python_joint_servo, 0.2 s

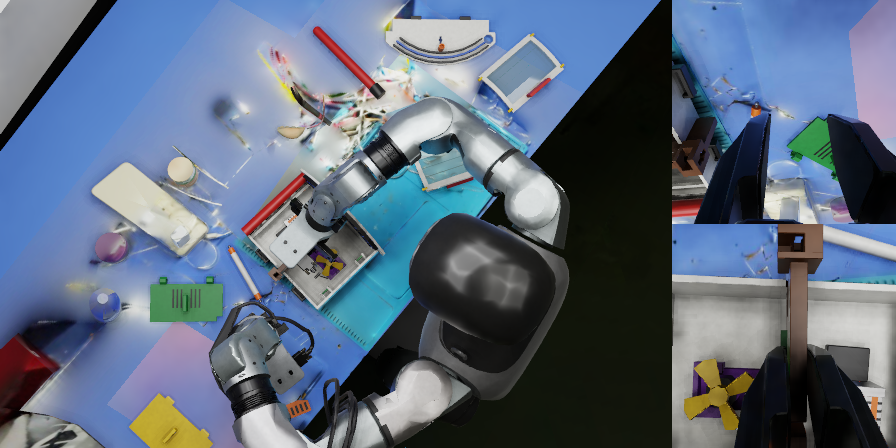R joints -85 -29 72 4 60 52 16, 269 51 56, 9 50 -86, 98 -19 0, 8. L joints -100 80 -95 -5 50 -61 -33, 252 200 88, 14 -1 -99, 33 94 4, 31. Camera 130 154 1206, 10 -15 -98, -84 -55 0
right.servo_j([-1.487, -0.499, 1.264, 0.071, 1.047, 0.907, 0.277])
right.gripper.move(0.008)
left.servo_j([-1.743, 1.405, -1.660, -0.092, 0.879, -1.072, -0.575])
left.gripper.move(0.031)

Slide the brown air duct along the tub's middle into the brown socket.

right.servo_j([-1.464, -0.522, 1.250, 0.036, 1.060, 0.916, 0.246])
right.gripper.move(0.000)
left.gripper.move(0.032)
